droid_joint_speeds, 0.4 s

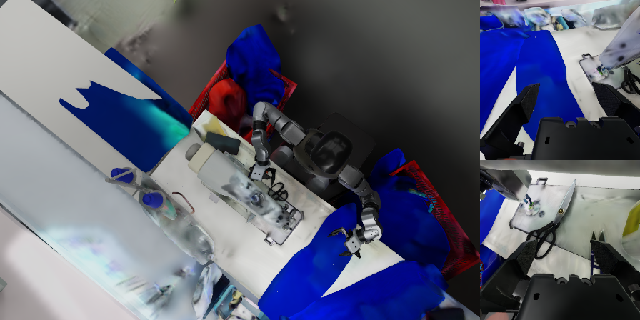R joints 10 -56 -4 -48 91 51 -24, 197 -114 78, 55 46 -70, 37 -88 -29, 82. L joints 0 48 50 -37 -3 80 -80, 232 281 166, 73 -32 -60, -35 -93 6, 82. Camera 373 -112 1451, -14 -11 -98, -62 79 0

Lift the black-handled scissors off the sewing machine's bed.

[-0.28, 0.54, 0.68, 0.08, -0.76, -0.08, -0.39, 0.00, 0.00, 0.00, 0.00, 0.00, 0.00, 0.00, 0.00, 0.00]
